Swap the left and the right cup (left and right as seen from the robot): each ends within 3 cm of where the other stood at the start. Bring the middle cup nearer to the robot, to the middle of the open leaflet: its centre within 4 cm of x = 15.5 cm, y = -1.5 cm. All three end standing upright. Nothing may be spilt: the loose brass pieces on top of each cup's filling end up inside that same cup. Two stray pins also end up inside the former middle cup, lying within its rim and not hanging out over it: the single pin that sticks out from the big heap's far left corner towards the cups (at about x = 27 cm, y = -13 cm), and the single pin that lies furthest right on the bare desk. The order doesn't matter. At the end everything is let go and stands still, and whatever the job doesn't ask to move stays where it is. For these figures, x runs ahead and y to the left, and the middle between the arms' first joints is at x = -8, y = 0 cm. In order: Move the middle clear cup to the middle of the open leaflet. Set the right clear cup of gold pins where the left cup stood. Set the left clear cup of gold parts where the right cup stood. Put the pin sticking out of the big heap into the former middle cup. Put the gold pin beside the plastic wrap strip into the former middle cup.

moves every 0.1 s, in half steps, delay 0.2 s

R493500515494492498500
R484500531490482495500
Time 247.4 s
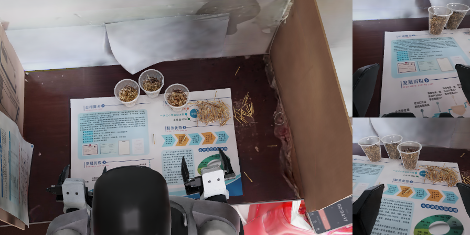C571 R516769318478527594597501522082e534742233 L449775312508531595600499492082e447744226

R476502548483472491500
R474506554477466488500
R471508558473464488500
R471514556469464488500
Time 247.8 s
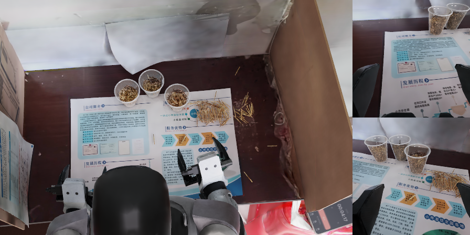C571 R512768327465533588593498538082e540749244 L449775312508531595600499492082e447744226

R474516554469466486500
R476518552469466484500
R480524553469466482500e527486641
R481522557472466480500e523466634
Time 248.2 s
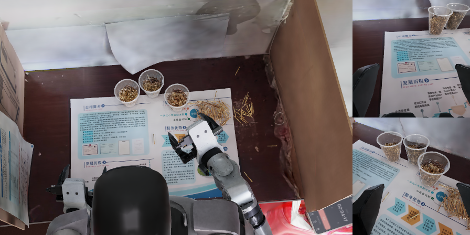C571 R505768338449547572581497559082e547756268 L449775312508531595600499492082e447744226

R479522557472466480500
R477520558474468480500
R479520561476468478500
R483520559478472478500
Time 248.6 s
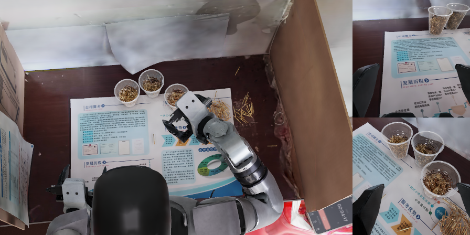C571 R500770347442561554567497575082e549751289 L449775312508531595600499492082e447744226

R494514546487482485500
R497510538489486487500
R497500540495486488500
R494492546497486488500
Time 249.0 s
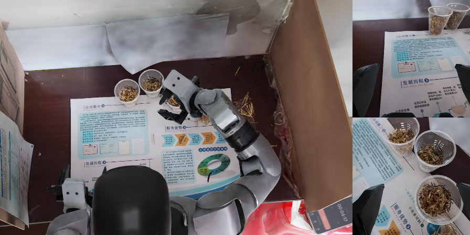C571 R496774354441574533551501586082e546742305 L449775312508531595600499492082e447744226

R495494538497490492500
R495492532498494494500
R496488530500494496500
R496486530502494496500
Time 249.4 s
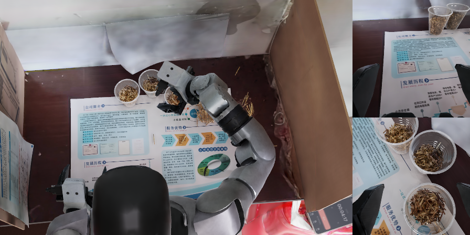C571 R495775358444579526544502590082e543738310 L449775312508531595600499492082e447744226

R495484532502494496500
R495482532502494496500
R496482530502496496500
R498480526
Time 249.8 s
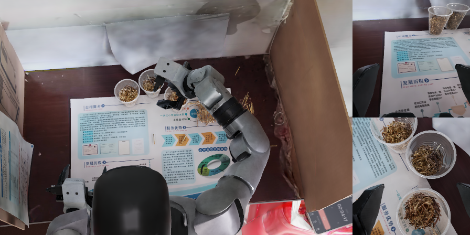C571 R494776361446582520539503592082e539735314 L449775312508531595600499492082e447744226

R498480520
R499476518506502502500
R497474518508502505500
R497476518508502505500
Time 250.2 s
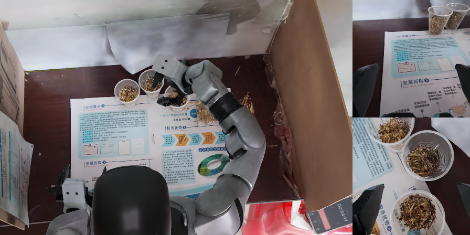C571 R494777362447583518537503593082e538734315 L449775312508531595600499492082e447744226

R497474518508502505500
R499480516506502502500
R499486510
R502494506
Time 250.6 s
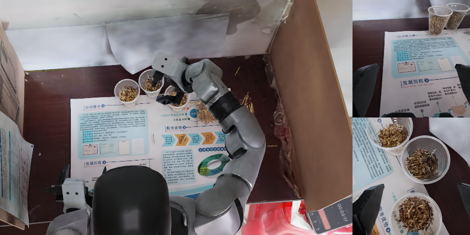C571 R493775363446582520537502593082e537734315 L449775312508531595600499492082e447744226

hold
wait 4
R487518507
R475534512
R477534510
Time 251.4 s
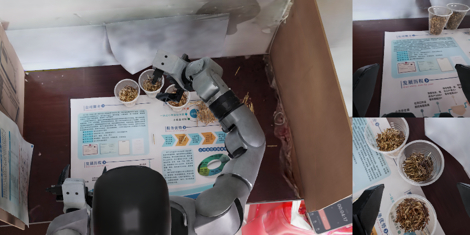C571 R493774364446581521538501592082e536733316 L449775312508531595600499492082e447744226

R483534511
R485530511
R481530509
R487526507
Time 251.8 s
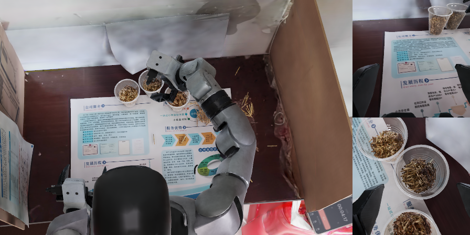C571 R488780366445581521538502593082e532735317 L449775312508531595600499492082e447744226

R488522505
R490516503
R492516503
R490516501
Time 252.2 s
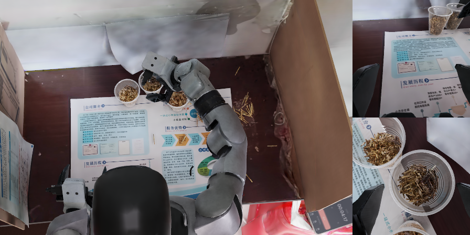C571 R487783368445581521538502592082e527736317 L449775312508531595600499492082e447744226

R488518501
R492514501
R496510500
R498506498
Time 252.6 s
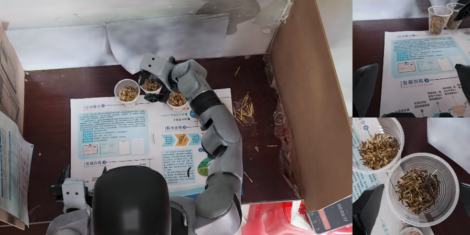C571 R485786368445581521538502592082e525736318 L449775312508531595600499492082e447744226

R496504498500498498466
R496504496500498498466
R496504496500498498479
R498502496500498498486
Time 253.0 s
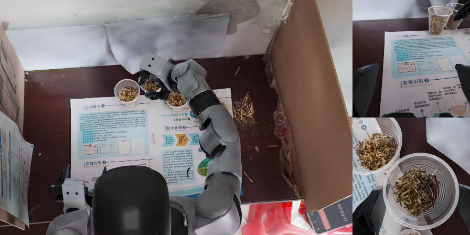C571 R485786368446581521539502592063e524736318 L449775312508531595600499492082e447744226

R498502498498498500486
R500502498498498500486
hold
hold
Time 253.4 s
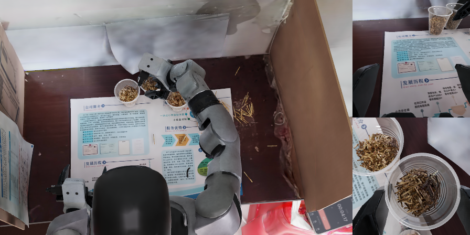C571 R485786368446581521538501593063e524736318 L449775312508531595600499492082e447744226

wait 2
R500476498
R500450498
R498412498
R490384497
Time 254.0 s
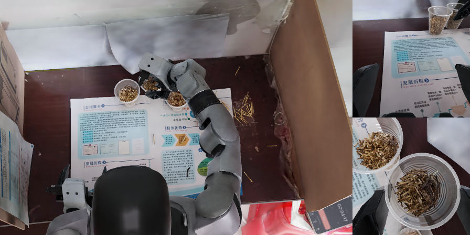C571 R487784368448583521538501592063e526734318 L449775312508531595600499492082e447744226

R486406469502498506490
R485444437500496506490
R486472429502494506490
R486484429502494504490
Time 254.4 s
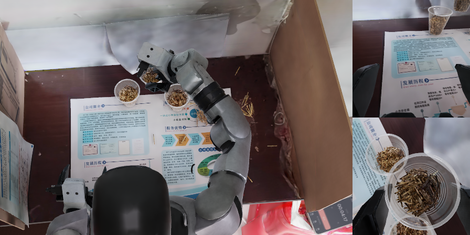C571 R486771363448583520537502593063e531731318 L449775312508531595600499492082e447744226

R488492429504494504490
R490498427504494504490
R492500427504496504490
R492500427504496504490
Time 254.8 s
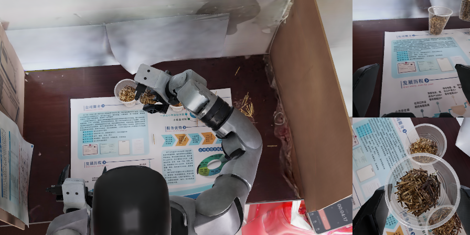C571 R485772349447583517534503594063e537737314 L449775312508531595600499492082e447744226

R492500429504496504490
R490506429504494504490
R491512431504496504490
R493516435504496504490
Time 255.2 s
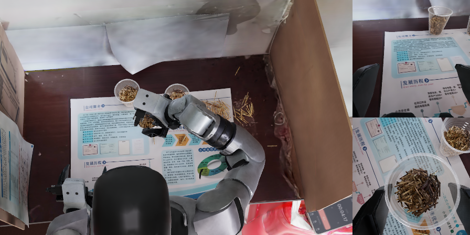C571 R484774338446583516531503595063e539743309 L449775312508531595600499492082e447744226

R495506457504498504490
R496514476
R495522482
R495528484
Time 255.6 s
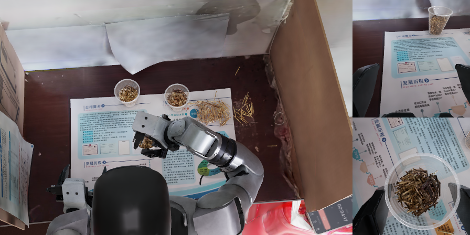C571 R483777328445582515529502596063e539749303 L449775312508531595600499492082e447744226

R495522488
R496516494e515498491
R496514494e515496493
R495516490
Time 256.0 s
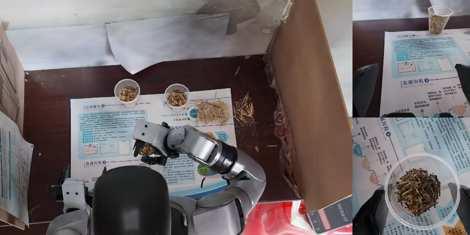C571 R483782325445582517530500596063e541751300 L449775312508531595600499492082e447744226

R492514493
R498516498
R498512500
R496506502
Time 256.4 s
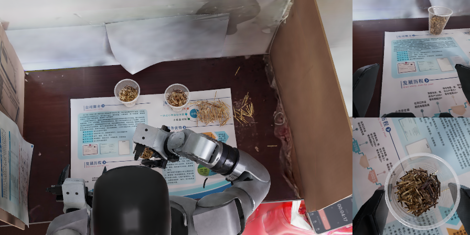C571 R483785323445582515529502596063e542751299 L449775312508531595600499492082e447744226

hold
hold
hold
R500500502500500502519 L505500518498502500500
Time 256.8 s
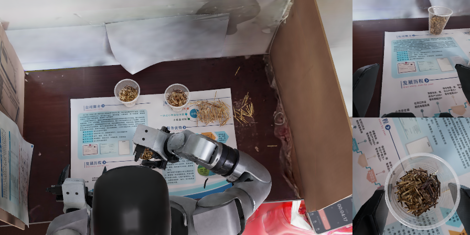C571 R483786323445582515529501596063e543751299 L449775312508531595600499492082e447744226

R500500502500500502519 L509502537494506502500
R512482497500500500514 L514506557490508503500
R527464492 L517510568484510503500
R525464490 L514512549486508501500
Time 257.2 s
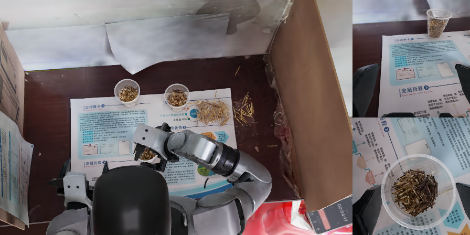C571 R483785324444581517529501596080e543750299 L450775318511531594599501488082e446749230

R533456491498502502500 L515514543482508503500
R541448491 L514514547482510503500
R547444494500504502500e540462499 L518508554484510503500
R547462520502512504500e549456492 L520514552480512504500
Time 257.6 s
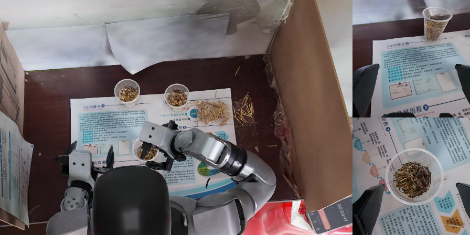C571 R489777324444581518531501595080e547748298 L454775329516537591598501482082e443759243

R543482544501522508500 L524512554478514504500
R532490553503524512500 L522512550480512504500
R533498561505526512500 L523518544478512504500
R540500571507528511500e519482485 L528516546475514506500
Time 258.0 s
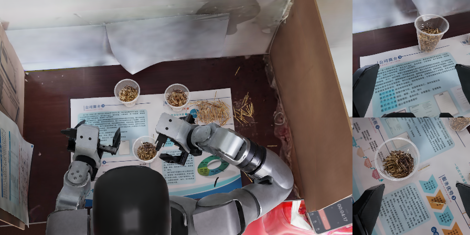C571 R496773328444579523540501592080e554742296 L458775339522546586597502474082e441765261

R537500567505526508500e515486491 L527512542480514504500
R533500559506524506500 L526514532480512504500
R530502551504520506500 L524512524482512503500
R530502549504520506500 L524504526486512503500
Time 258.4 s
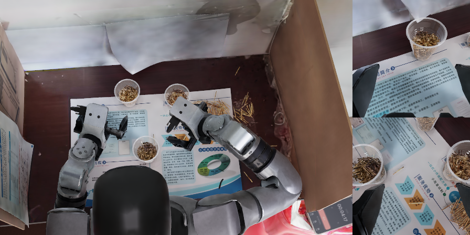C571 R502773339444576534553501585080e556741294 L462776347527555579594501467082e441766276

R527500542504518506500 L519504520488510503500
R521498534504514504500 L515502517492508501500
R516498527504510502500 L513500515494506502500
R514498523502508502500 L511498513496504502500
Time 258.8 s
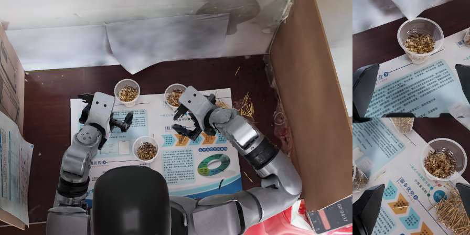C571 R506774345446573541561501579080e556741294 L465777350530561573592500461082e441764283

R512496521502508502500 L509496513496504502500
R512496521504508502500 L511494513
R510494521504508502500 L511494513498506500500
R512494523504508502500 L511494513498506500500e492488523
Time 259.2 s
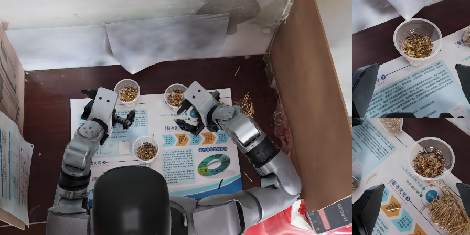C571 R508775348447573543564502576080e556741294 L466777352531564571592500460082e442763286

R509496515502506502500 L507492511
R507494513 L505492508
R503492508 L503490508
R504494506 L501490508
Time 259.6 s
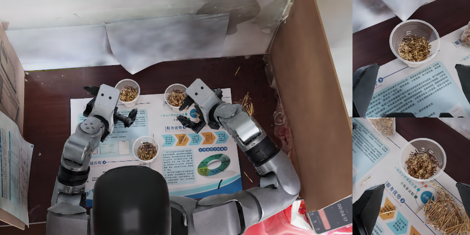C571 R509775350447572545567502575080e556742294 L468778352533565568590499457082e441762288

R502494504 L501490508
R504492504 L501490510
R502494504 L502492506
R502496502 L500496504
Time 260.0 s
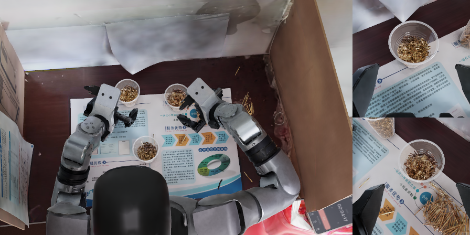C571 R509775351447572546567502574080e556742294 L468777353533565569590499457082e441762288

hold
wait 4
R487518513 L505512514
R476532522 L510524527
R478534520 L510524525
